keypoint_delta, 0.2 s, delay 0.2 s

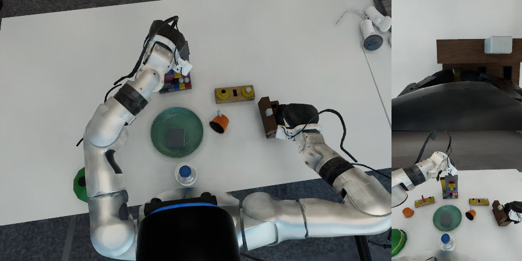R 262 650 211, -25 97 -1, -14 -3 99, 6, tips -21 75 119, -21 96 120, -53 48 55. L -90 524 359, -24 97 -3, 49 15 86, 83, tips 33 33 121, 35 134 118, 58 47 55. Camera 725, 0 96 29, 100 0 0

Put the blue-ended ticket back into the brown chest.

R501502499503500476497500519t499496501i499502501m500500500 L500500500503501506496499494t500501500i500499500m500500500
